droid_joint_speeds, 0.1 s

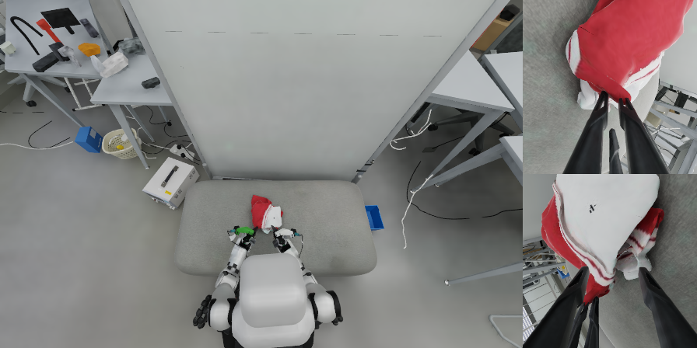R joints -19 -1 25 15 103 -38 -8, 330 -45 76, 70 26 -67, -63 -23 -74, 41. L joints -28 7 -31 25 -104 31 7, 347 51 78, 65 -41 -64, 55 -34 77, 9. Camera 72 14 1241, 46 -1 -89, -6 -100 -2

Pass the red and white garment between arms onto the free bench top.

[-0.39, 0.23, -0.04, 0.97, -0.13, 0.52, 0.14, 0.00, 0.00, 0.00, 0.00, 0.00, 0.00, 0.00, 0.00, 1.00]
